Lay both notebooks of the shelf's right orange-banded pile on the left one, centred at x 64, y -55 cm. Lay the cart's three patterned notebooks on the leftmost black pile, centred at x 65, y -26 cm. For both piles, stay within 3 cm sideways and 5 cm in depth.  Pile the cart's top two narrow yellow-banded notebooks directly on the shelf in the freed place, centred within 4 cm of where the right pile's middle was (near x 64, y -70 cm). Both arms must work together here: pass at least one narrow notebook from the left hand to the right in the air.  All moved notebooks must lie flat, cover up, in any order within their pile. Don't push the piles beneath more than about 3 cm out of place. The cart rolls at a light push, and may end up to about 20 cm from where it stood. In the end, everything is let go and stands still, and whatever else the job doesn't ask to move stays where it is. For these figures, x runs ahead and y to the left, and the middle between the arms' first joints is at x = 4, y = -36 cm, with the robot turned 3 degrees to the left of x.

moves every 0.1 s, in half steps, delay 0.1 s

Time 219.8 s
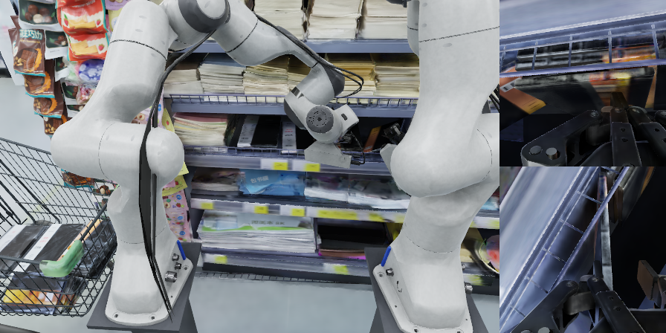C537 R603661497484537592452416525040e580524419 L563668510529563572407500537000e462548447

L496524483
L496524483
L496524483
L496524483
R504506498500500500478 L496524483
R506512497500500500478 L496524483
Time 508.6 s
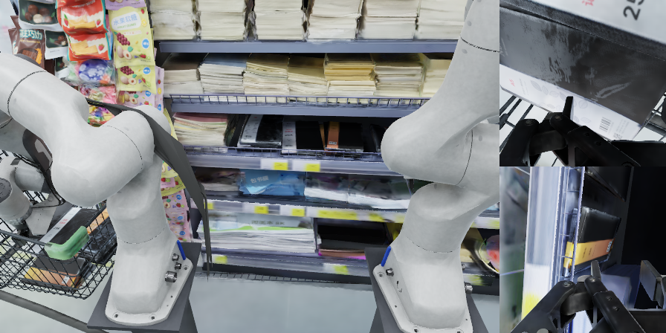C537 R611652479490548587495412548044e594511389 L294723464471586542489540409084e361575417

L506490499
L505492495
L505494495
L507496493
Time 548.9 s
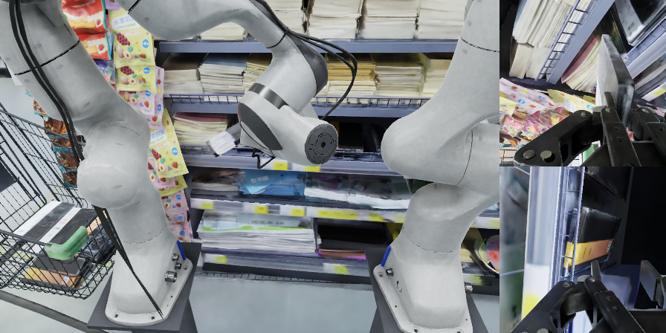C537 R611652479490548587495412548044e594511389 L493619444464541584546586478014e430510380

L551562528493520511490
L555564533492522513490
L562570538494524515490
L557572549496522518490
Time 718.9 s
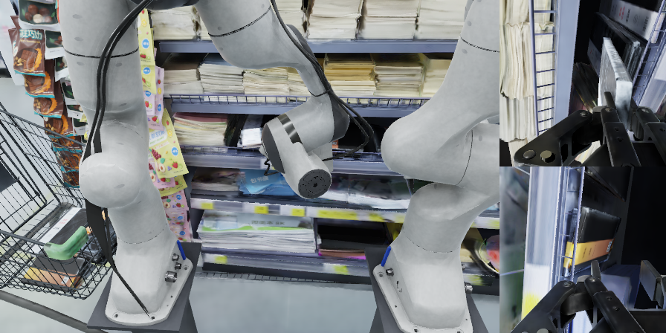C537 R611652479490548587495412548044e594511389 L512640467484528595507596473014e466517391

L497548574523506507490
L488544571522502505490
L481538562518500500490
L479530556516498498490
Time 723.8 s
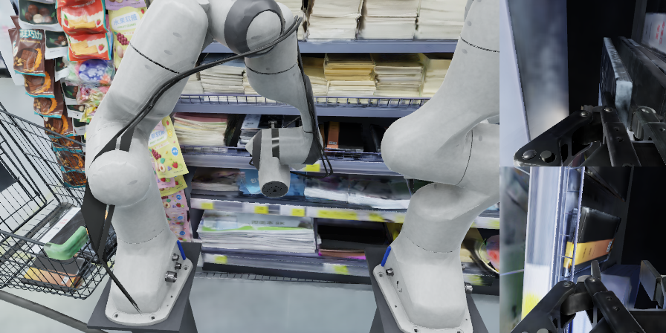C537 R611652479490548587495412548044e594511389 L509653512502503600500600497014e489538411

L498518514492504501490
L498518514494504501490
L496516514494502501490
L494514513
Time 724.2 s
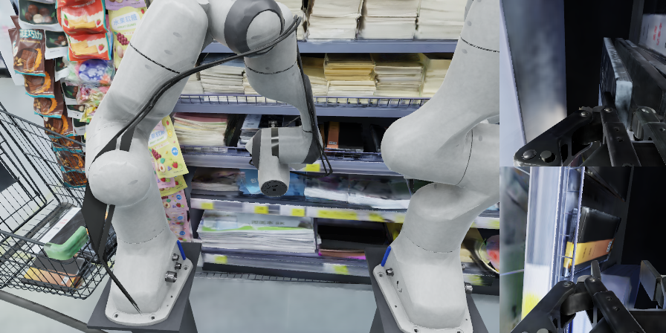C537 R611652479490548587495412548044e594511389 L509654513502504600500600496014e489538411

L497510510
L499506506
L502504500
L502504498
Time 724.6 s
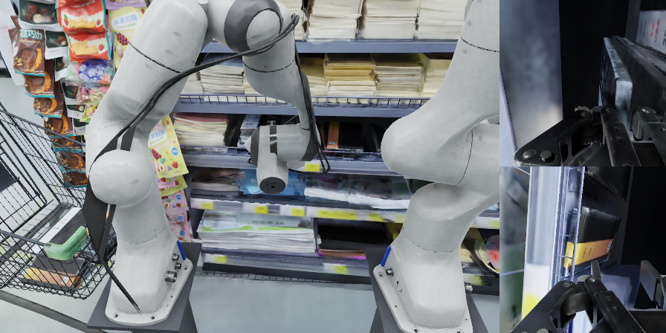C537 R611652479490548587495412548044e594511389 L508655514502506600500600494014e488538412

L502504498
L502502498
hold
hold
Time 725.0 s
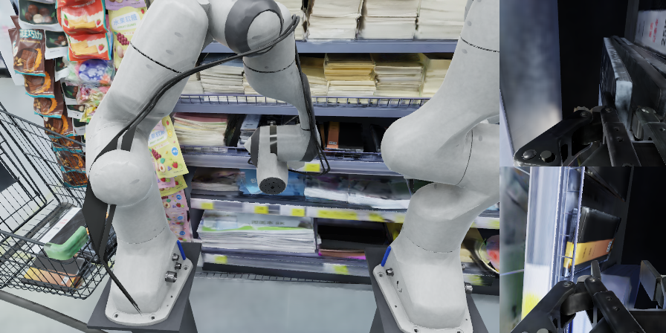C537 R611652479490548587495412548044e594511389 L508656515502506600500600494014e489539412

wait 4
L502496496498502500514
L501492494496500500507
L499492492496500500510
L497492488
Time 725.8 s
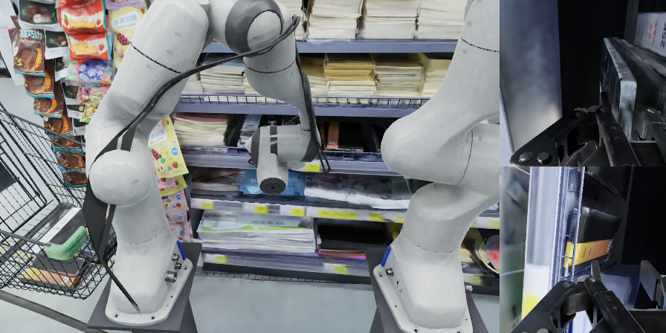C537 R611652479490548587495412548044e594511389 L509656514503506600500600494023e489539412

L496496483494500501500
L496498481492500501500
L493498475490500501500
L491498471488500501500
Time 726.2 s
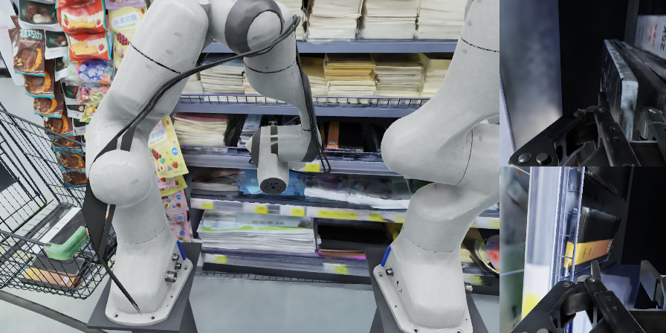C537 R611652479490548587495412548044e594511389 L509655514503506600500600494024e489538412

L490500465488498501505
L490502463488498503505
L489502458488498503505
L487506456488498503500
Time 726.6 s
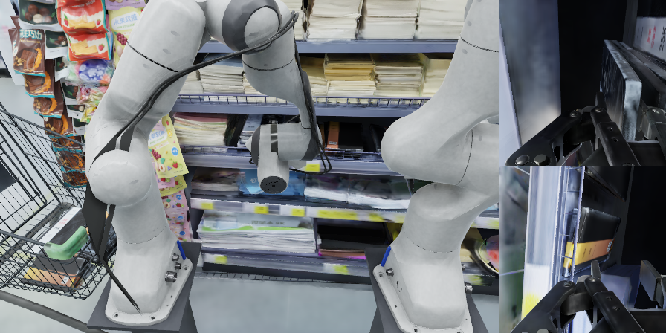C537 R611652479490548587495412548044e594511389 L510655513504508600500600492029e488537411

L486500450490498503500
L485496444490498503500
L484484430492496501506
L483470419492496501506
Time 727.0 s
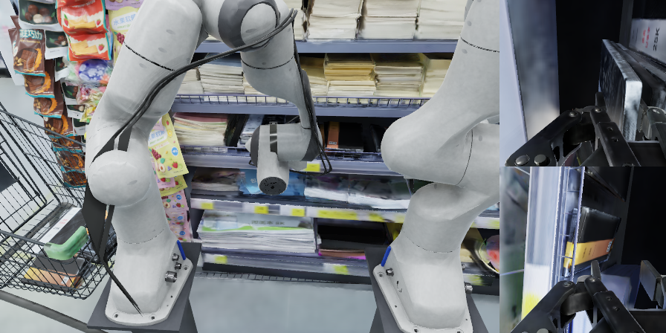C537 R611652479490548587495412548044e594511389 L510655509504510599500599490031e487535409

L486460416494496501500
L485454422
L482452431
L480458445
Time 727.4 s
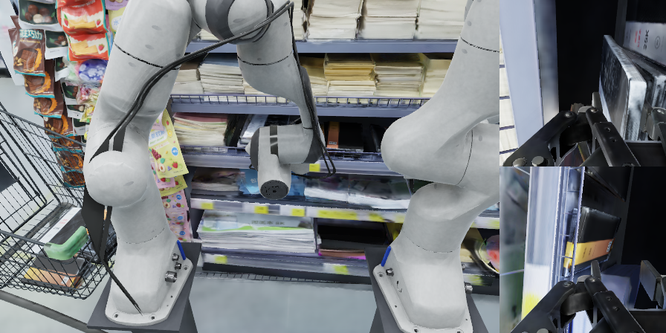C537 R611652479490548587495412548044e594511389 L511653500504513599500599487036e484531405

L479462453
L479466459
L480470463
L482470466
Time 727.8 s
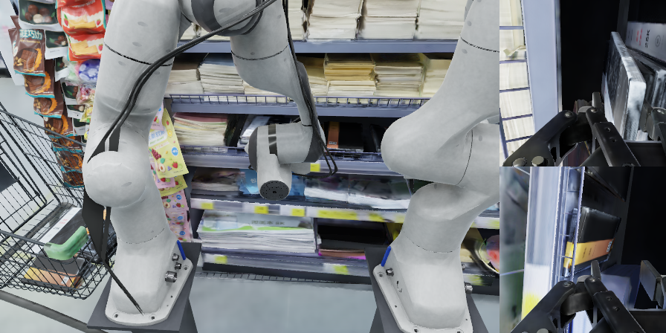C537 R611652479490548587495412548044e594511389 L510650495504513599501599487036e481527402

L484472466
L484472466
L486472466
L485474472
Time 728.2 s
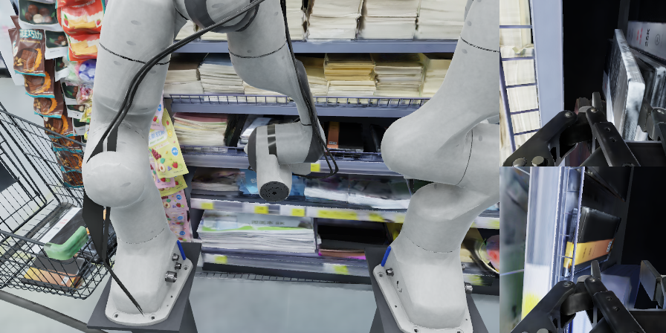C537 R611652479490548587495412548044e594511389 L510648492504513599501599487036e479526401

L484476478
L484478482
L484480486
L488484486
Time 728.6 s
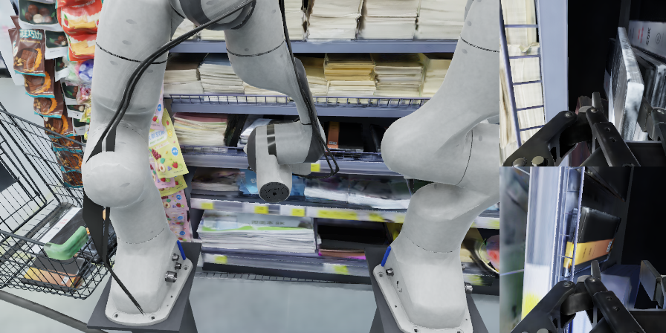C537 R611652479490548587495412548044e594511389 L510647490503513599500599487036e478525400

L491488491
L495494495
hold
hold
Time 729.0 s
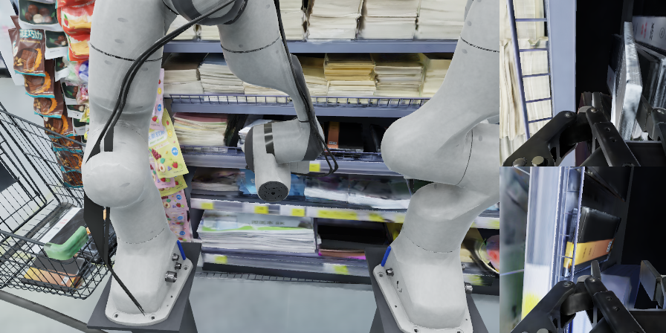C537 R611652479490548587495412548044e594511389 L508645489503513599500599487036e475523399

L502504502
L502504504
L502504504
L502504504
L502504504
L502504504
L502504504
L502504504
L502508504492500501494
L502512504486500500494
L503518506480500502488
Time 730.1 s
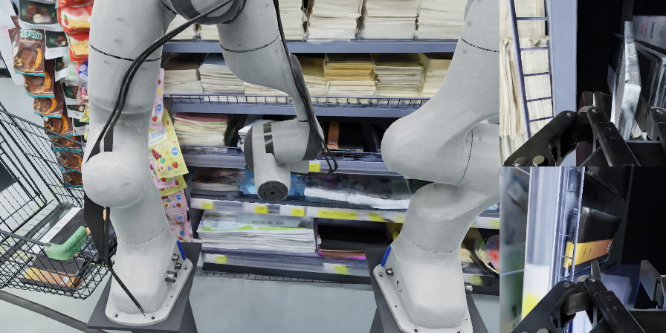C537 R611652479490548587495412548044e594511389 L508645488502514599500599486032e475523399

L503516506476500499492
L505512505480502500472
L505508505484502498478
L506504503488504499481
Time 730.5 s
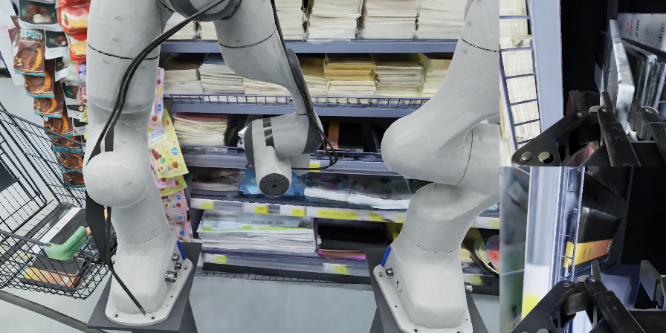C537 R611652479490548587495412548044e594511389 L508648489501522598499598479017e473522400

L506502503490504499486
L504504500492504499486
L504504500492504499486
L504504500492504499490
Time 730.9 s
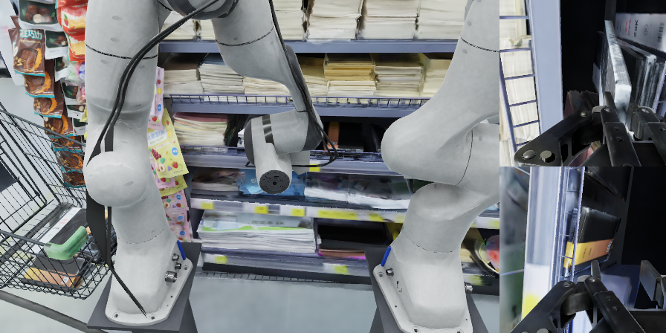C537 R611652479490548587495412548044e594511389 L508648489501523597499597477014e472521400

L504504500492504499490
L502504500492502499490
hold
hold
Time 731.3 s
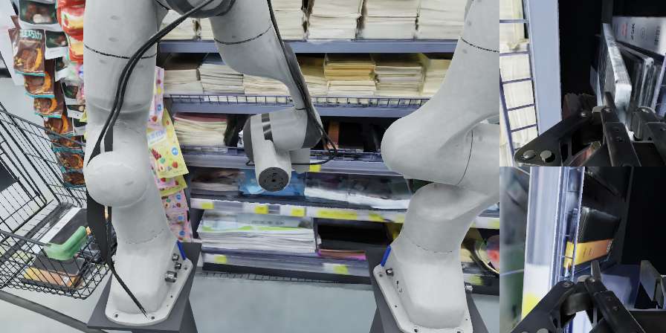C537 R611652479490548587495412548044e594511389 L509648489502525597499597475014e471521400

hold
L496504498
L496504498
L496502498
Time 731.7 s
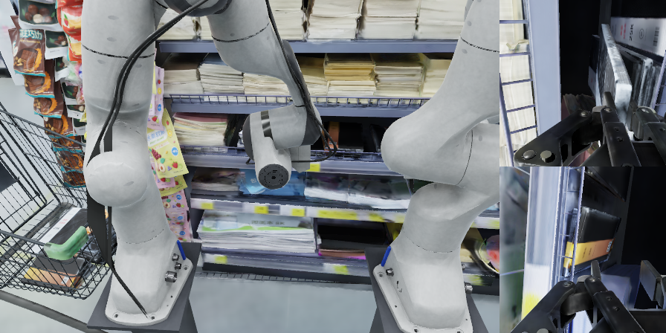C537 R611652479490548587495412548044e594511389 L509648489503527596499596473014e471520400

L496502498
L496502498
L497510512514494500490
L495516526526488499490
L496520536532486500490
L507522539534486500490
L520522537529490497490
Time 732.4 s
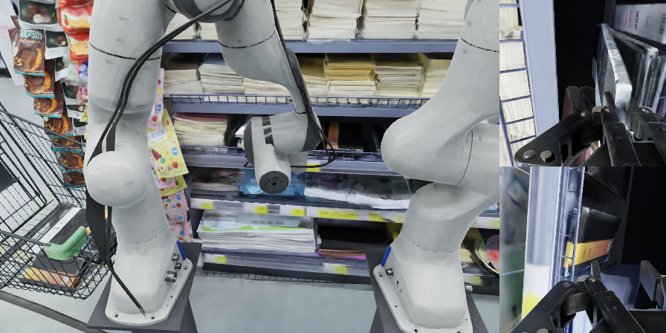C537 R611652479490548587495412548044e594511389 L505650492498521598499598479014e475524402

L524516533525492497490
L525510531523494497490
L521506531521494496490
L519506530521494496490
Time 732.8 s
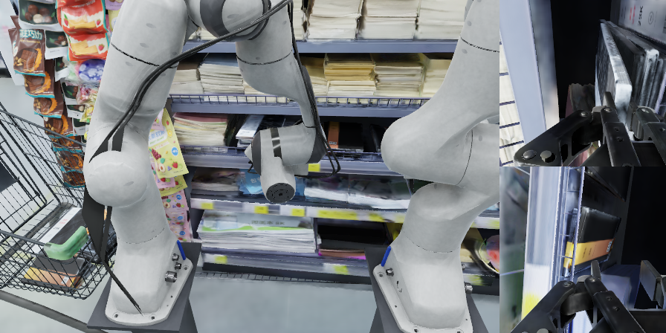C537 R611652479490548587495412548044e594511389 L506654496494514599498599486014e484531405

L514506532521492496490
L513508530519494496490
L511508529519494496490
L509510525517496496490
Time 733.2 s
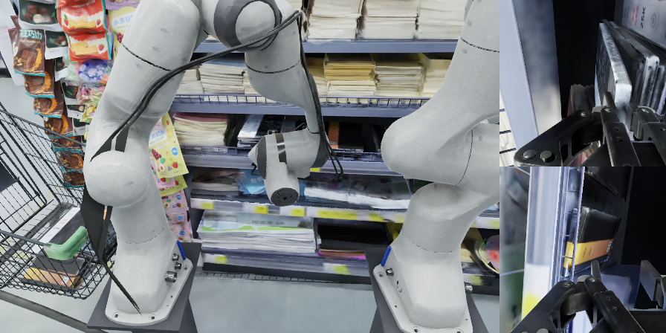C537 R611652479490548587495412548044e594511389 L506656499492510599498599490014e488535406

L507510523517496496490
L508510521515496496490
L508510521515496496490
L506508519513496495490
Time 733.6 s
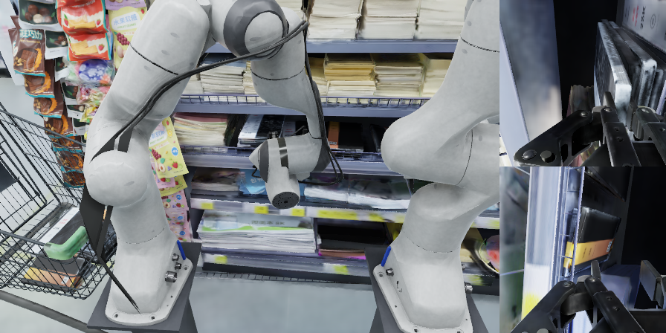C537 R611652479490548587495412548044e594511389 L507658502491507599498600493014e491539407

L506504515513496495490
L507500511510498497490
L507498509510498497490
L505498507508498497490
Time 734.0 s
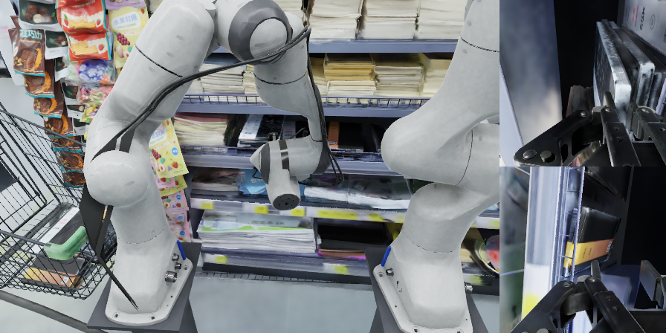C537 R611652479490548587495412548044e594511389 L507659503491505599498600494014e493541408

L505498507508498497490
L505496505508498497490
L506494503508498497490
L506494501506500499490
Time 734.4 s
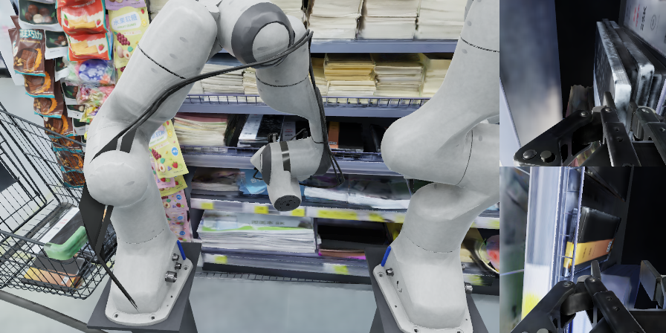C537 R611652479490548587495412548044e594511389 L507660504490504599499600496014e494543409

L506492497
L505494495
L503494494
L503494494
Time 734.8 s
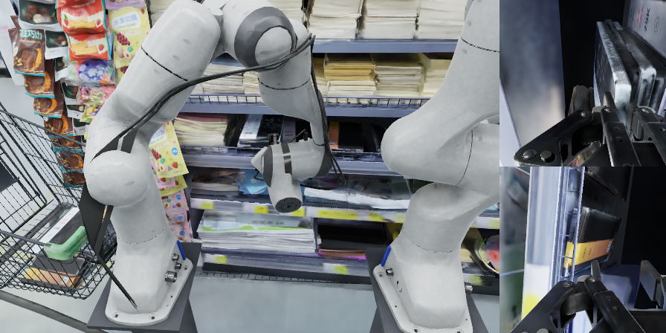C537 R611652479490548587495412548044e594511389 L507660505490501599500600499014e495544409

L500496496
L498496498
L496496498
L496496500
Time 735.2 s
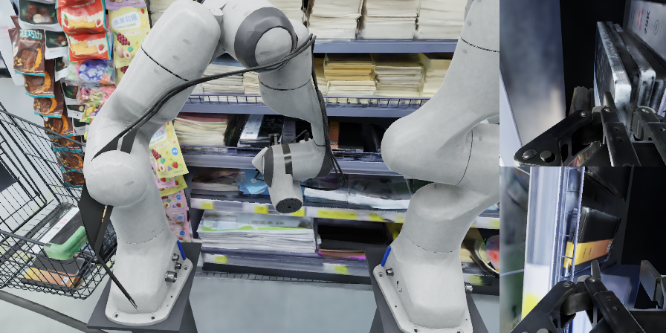C537 R611652479490548587495412548044e594511389 L508659504490501600500600499014e495544408

L496496500
L496496500
L496496500
L496496500
L496496500
L496496500
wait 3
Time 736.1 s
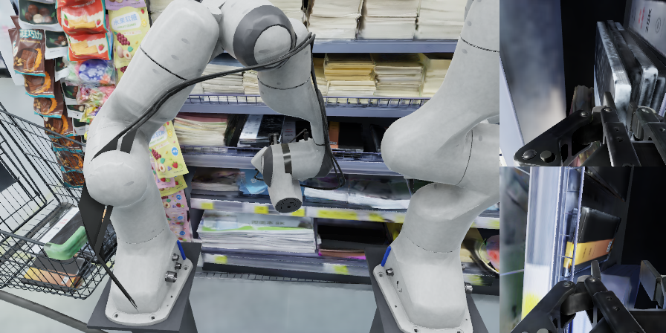C537 R611652479490548587495412548044e594511389 L507659504490501600500600499014e495543408

hold
hold
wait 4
L502504502496500500514
L502504502494500499507
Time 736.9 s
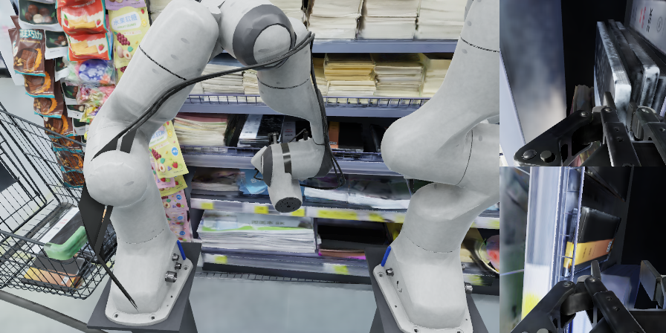C537 R611652479490548587495412548044e594511389 L507659504490501600500600499014e494543408

L502506502490500499513
L502510502486500498505
L502512502484500500507
L502512500484502500500
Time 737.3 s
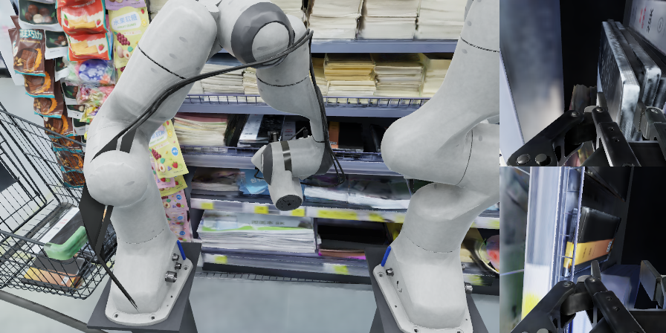C537 R611652479490548587495412548044e594511389 L507659504490503599501600497027e494542408

L501512490486502500500
L500514482488502503500
L502512470490502503500
L502512462492502503500
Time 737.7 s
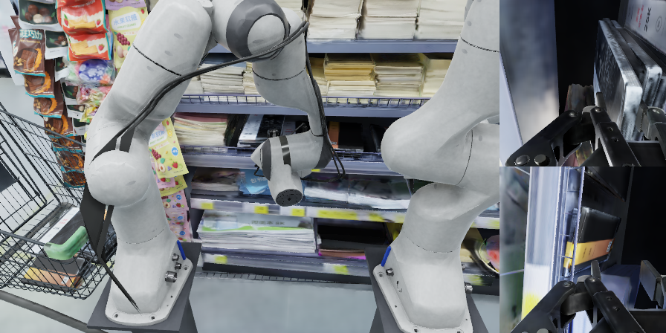C537 R611652479490548587495412548044e594511389 L507658504489507599502600493030e491540409

L505512456492502503500
L507510461494502501500
L502508464
L500506466
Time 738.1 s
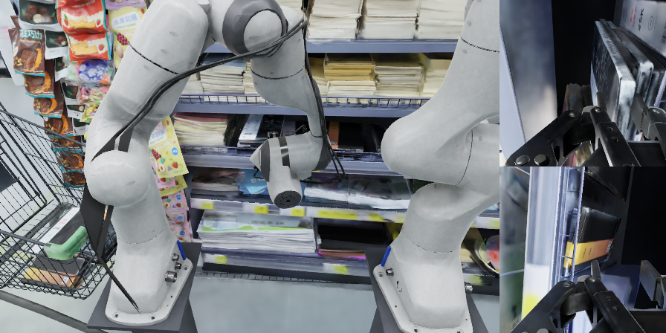C537 R611652479490548587495412548044e594511389 L507659501491509599502600491030e491538408

L498506468
L498504466
L498504468
L499504472
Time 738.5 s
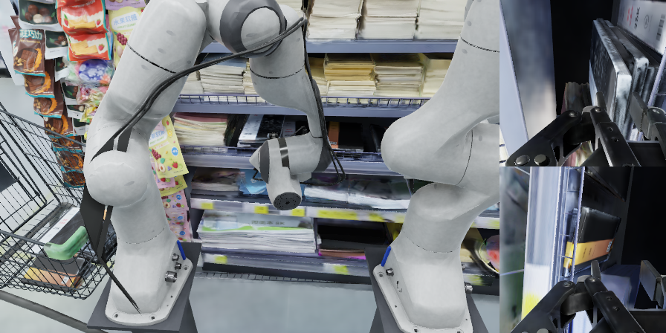C537 R611652479490548587495412548044e594511389 L507659498491510599502599490030e490537407

L499504478
L500504482
L500504484
L502504486
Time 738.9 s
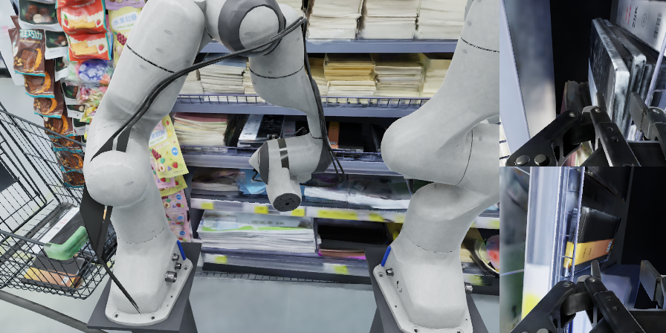C537 R611652479490548587495412548044e594511389 L506659497491511599501599490030e490537406

L502504486
L502504486
L501502490
L500502496
